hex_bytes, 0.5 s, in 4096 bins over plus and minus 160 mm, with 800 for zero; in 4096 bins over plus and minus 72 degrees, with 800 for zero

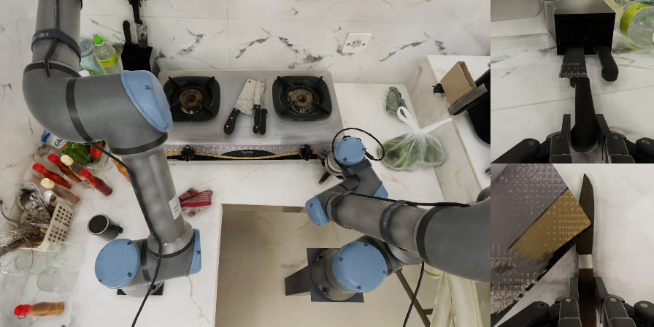R 339 921 446, 15 95 26, 72 7 -69, 17. L -356 564 897, -18 92 36, -98 -20 3, 25. Camera 941, 2 89 46, 100 -2 0

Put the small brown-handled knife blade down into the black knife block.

7FC9467777FC7FF800FFF9577FAB85800800800FFF
